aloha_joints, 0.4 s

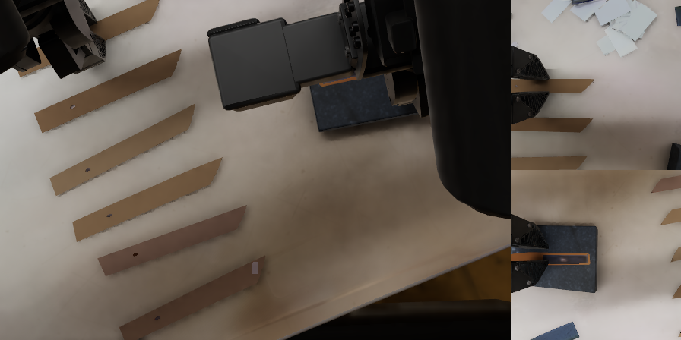R joints -85 -20 112 -100 -40 62 34, 403 -45 33, 0 0 -100, 98 20 0, 15. L joints -78 38 -101 -94 50 69 -22, 431 204 13, 1 -1 -100, -93 -37 0, 16. Camera 302 21 708, 3 7 -100, -1 -100 -7
[-1.355, 0.660, -1.766, -1.649, 0.874, 1.209, -0.380, 0.15, -1.491, -0.351, 1.948, -1.740, -0.695, 1.077, 0.589, 0.14]

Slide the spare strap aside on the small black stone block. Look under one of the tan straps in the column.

[-1.361, 0.662, -1.768, -1.652, 0.875, 1.213, -0.390, 0.10, -1.496, -0.354, 1.945, -1.749, -0.698, 1.083, 0.589, 0.09]
